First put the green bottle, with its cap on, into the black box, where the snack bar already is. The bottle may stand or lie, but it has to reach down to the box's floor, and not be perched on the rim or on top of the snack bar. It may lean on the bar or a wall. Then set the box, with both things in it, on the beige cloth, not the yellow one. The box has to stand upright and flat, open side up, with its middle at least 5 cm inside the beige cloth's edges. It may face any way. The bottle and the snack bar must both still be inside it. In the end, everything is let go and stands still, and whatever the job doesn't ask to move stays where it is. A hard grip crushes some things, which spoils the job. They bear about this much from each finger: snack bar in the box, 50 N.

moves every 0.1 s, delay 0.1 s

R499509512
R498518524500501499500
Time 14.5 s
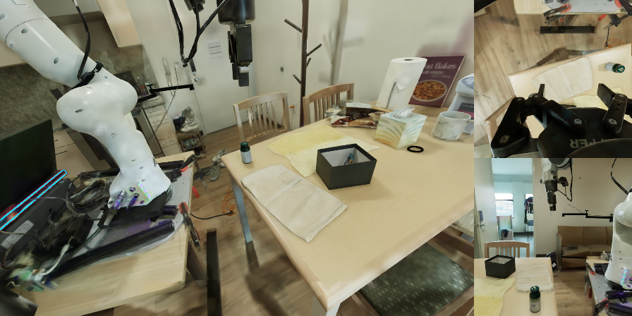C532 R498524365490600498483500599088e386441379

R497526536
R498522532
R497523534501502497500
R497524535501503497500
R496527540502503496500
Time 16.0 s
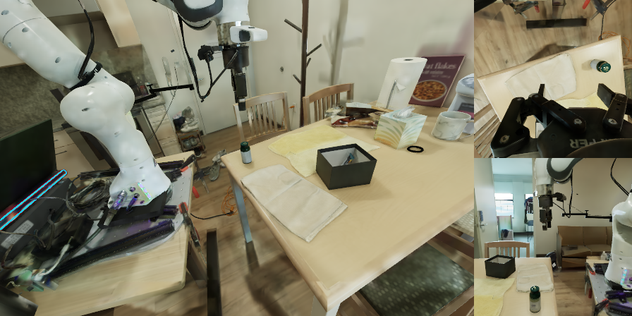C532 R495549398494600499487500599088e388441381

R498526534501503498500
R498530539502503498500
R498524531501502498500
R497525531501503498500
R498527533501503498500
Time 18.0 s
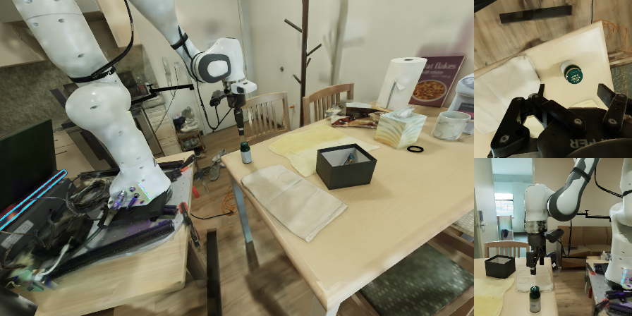C532 R491587436498600501494499600088e417443393

R504513511
R503511510500501498500
R503509510
R503509509
R503509509
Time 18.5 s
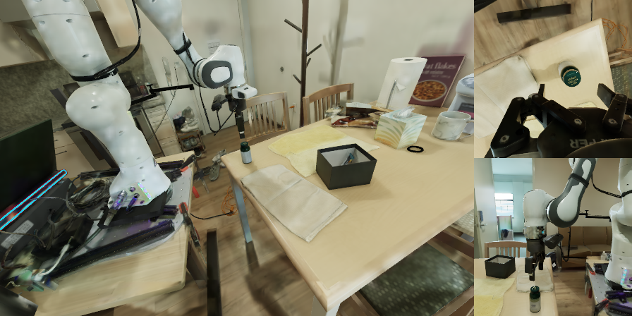C532 R491592439499600501494499600088e422444395

R503506508
R503504506
R503502505
R503500504
R503500504
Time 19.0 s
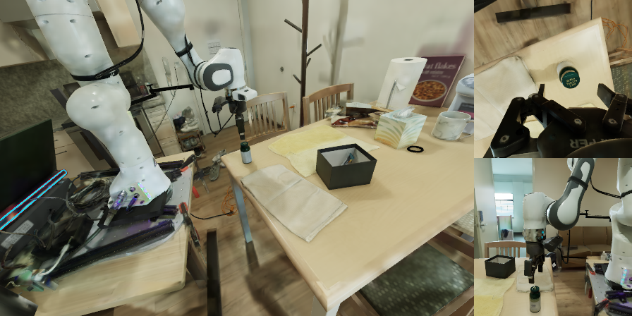C532 R491594440499600501495499600088e424445395

R503500504
R502500504
R501500503
hold
hold
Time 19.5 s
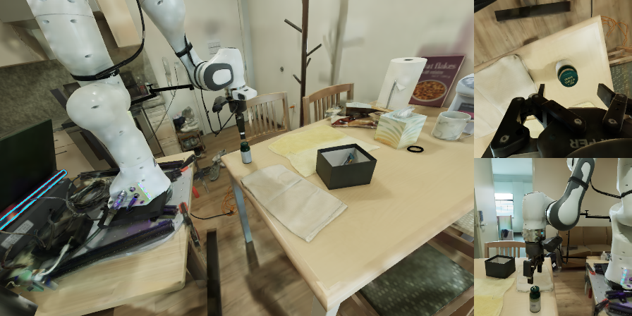C532 R492594441500600501495499600088e424445396

hold
hold
R500509500500500500478
R500518501500500500478
R500524501500500500482
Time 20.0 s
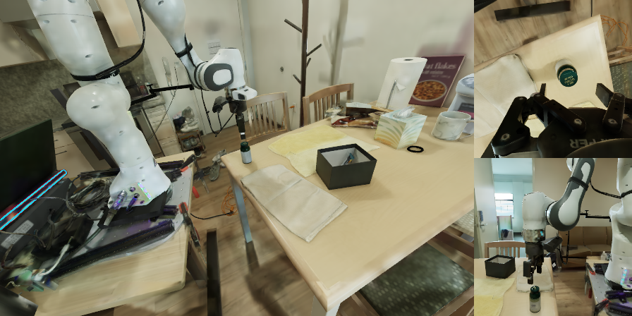C532 R492595441501600501494499600079e425445396

R500526501500500501493
R501523501
R502515500
R503512499
R503509498
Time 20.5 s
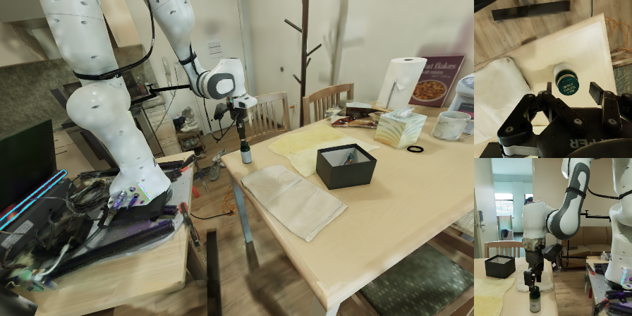C532 R491602443500600501494499600066e432448398

R503509498
R503510498
R503510498
R503510498
R503507498
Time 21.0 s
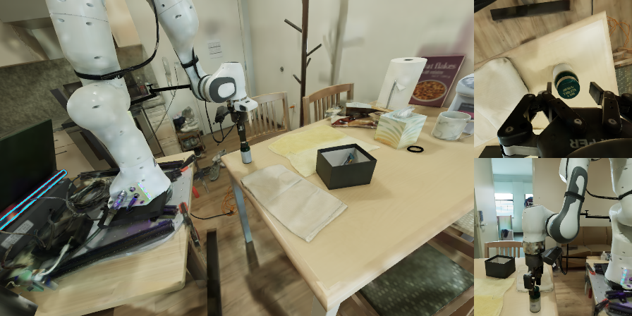C532 R491606443500600501494499600066e435450399

R503504497
R503502497
R503500496
R503500496
R502500496
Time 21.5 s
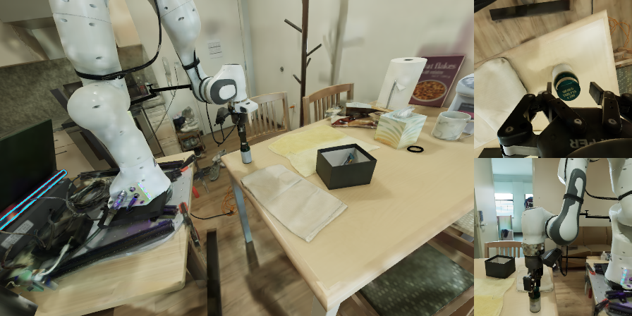C532 R491607443499600501494499600066e436451400

R502500497
R501500498
hold
hold
R500499500500500500460
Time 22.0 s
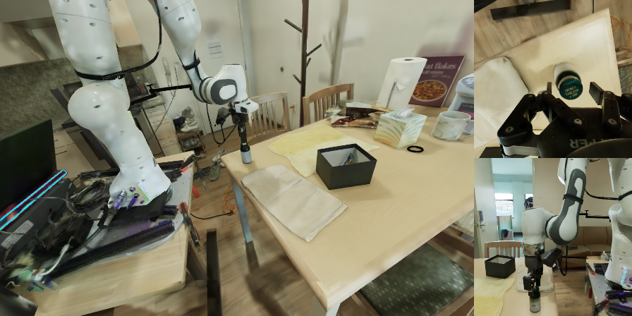C532 R492607442500600501495499600066e436451400

R500499500500500500460
R500499500500500500460
R500499500500500500460
R500499500500500500460
R499500500500500500461
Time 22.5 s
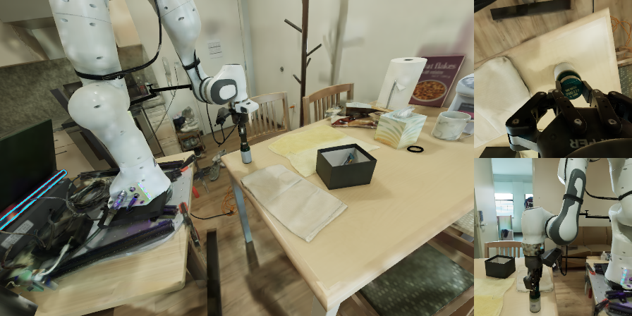C532 R492607442500600501495499600039e436451400

R499500500500500500461
R499500500500500500461
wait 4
R503484498
R506469496
R522458488
R536451479
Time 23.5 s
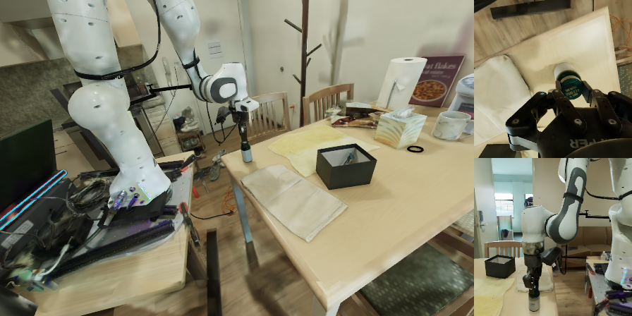C532 R493605442501600500495500600039e435450399

R542456476
R542464476
R538473478
R536478480501499503490
R537479481501499503490
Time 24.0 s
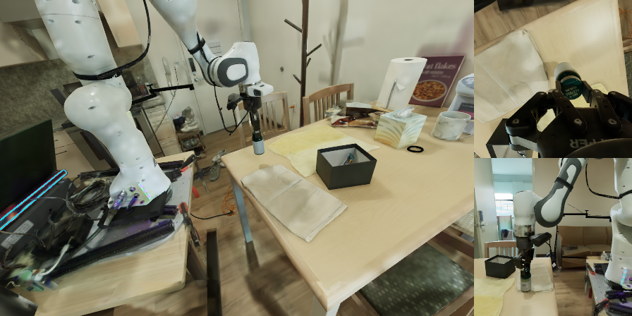C532 R509591434503600499495501600039e430447394

R537480482502499503490
R538481483502499503490
R539482483502499503490
R540483484502499503490
R541484484502499504490
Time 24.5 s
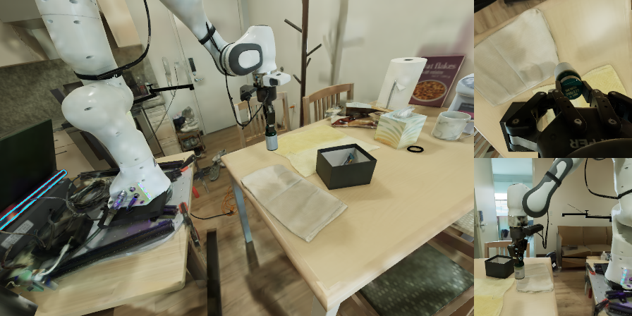C532 R523583425503600499496501600039e432447392

R541485484502499504490
R541486484503499504490
R542488484503499504490
R544491484503498504490
R544493484503498503490
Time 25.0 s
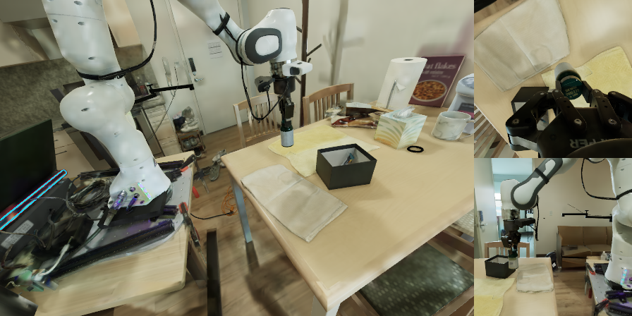C532 R538576417503600498496502600039e438450390

R545497485503498503490
R546500484503499503490
R546502484503499504490
R547503484503499504490
R547504484503498504490
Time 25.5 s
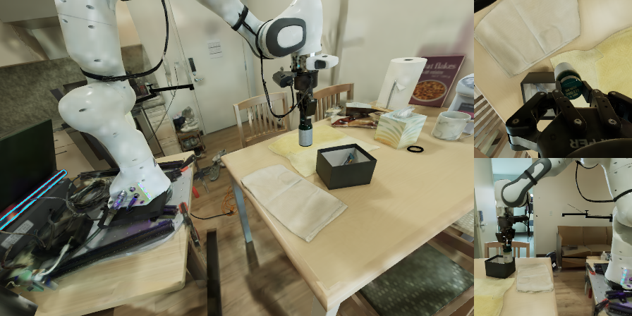C532 R554574409503600498496502600039e447455389

R545505486503498503490
R534505491504498503490
R530505493504498503490
R525504495504498503490
R523502495504499503490
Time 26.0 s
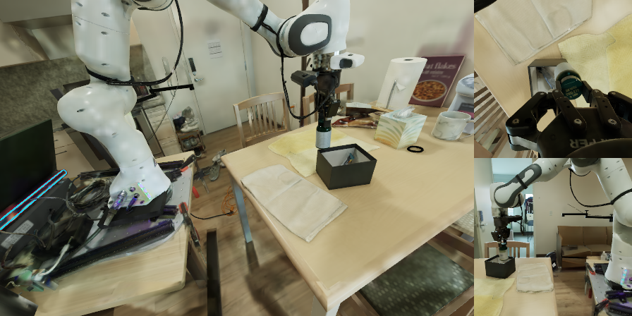C532 R567575402502600498496502600039e456463388

R520502496504499503490
R517502497504499503490
R514502499504498503490
R512502499504498502490
R511501500504498502490
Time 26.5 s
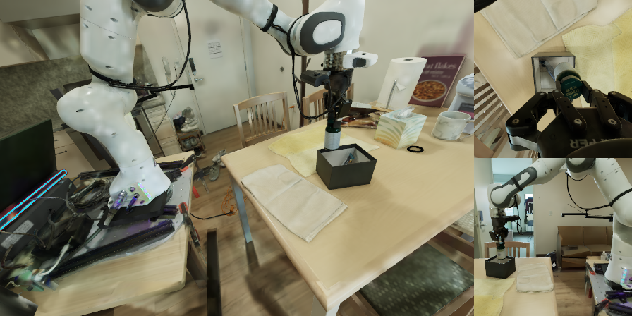C532 R574575400502600497496503600039e460468387

R510501499504498503490
R509501499504498503490
R506501500504499503490
R504502501504499502490
R501502503504499502490
